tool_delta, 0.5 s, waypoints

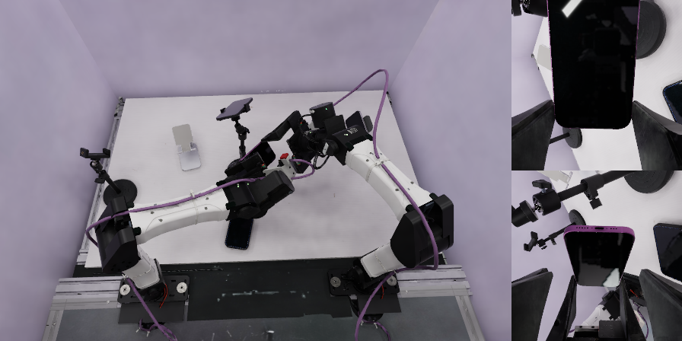R 48 728 505, -64 66 41, 50 75 -43, 86. L -43 758 443, -4 52 85, 51 74 -43, 71. Camera 963, -1 85 52, 100 1 0

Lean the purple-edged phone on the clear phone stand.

R538562487470514470501 L415449513476499508459
